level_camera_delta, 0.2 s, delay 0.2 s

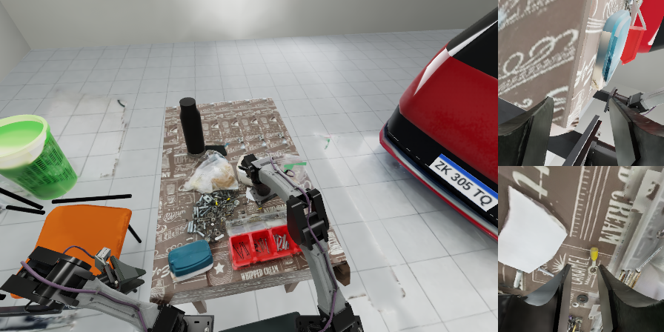R 73 830 532, 26 95 18, 43 5 -90, 25. L -340 849 240, 71 40 58, 31 -91 26, 54. Camera 867, 3 75 66, 100 -3 0

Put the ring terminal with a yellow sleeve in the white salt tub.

R505529494494499497499 L500500500500500500501
